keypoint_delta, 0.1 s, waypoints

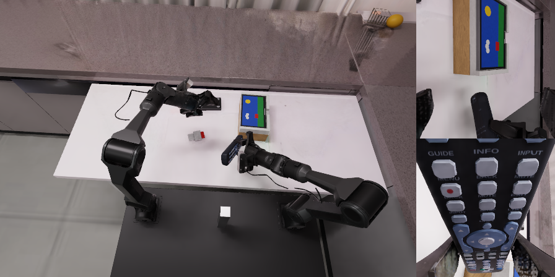R 118 810 409, -58 56 59, -7 -76 64, 47. L 0 710 532, 76 62 20, 65 -76 -8, 99. Camera 947, 0 88 48, 100 0 0

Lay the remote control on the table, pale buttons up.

R516512500585525509577599458 L490532567495534455481489557
